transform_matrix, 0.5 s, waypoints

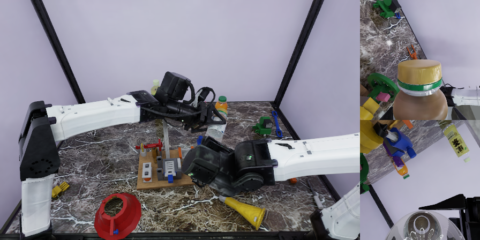R 211 -99 228, 93 3 -36, 18 83 52, 52. L 273 -119 251, 8 -89 -45, -43 -44 79, 63. Camera -171 -6 653, 76 1 -65, 0 -100 -1
right matrix: -0.317 0.178 0.932 0.211 0.553 0.833 0.029 -0.099 -0.771 0.524 -0.362 0.228; gripper: 0.052
left matrix: 0.898 -0.433 0.076 0.273 -0.134 -0.436 -0.890 -0.119 0.418 0.789 -0.449 0.251; gripper: 0.063

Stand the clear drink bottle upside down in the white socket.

right matrix: -0.317 0.177 0.932 0.211 0.544 0.838 0.026 -0.099 -0.776 0.516 -0.362 0.227; gripper: 0.042
left matrix: 0.901 -0.426 0.080 0.274 -0.131 -0.442 -0.887 -0.108 0.413 0.789 -0.454 0.254; gripper: 0.064
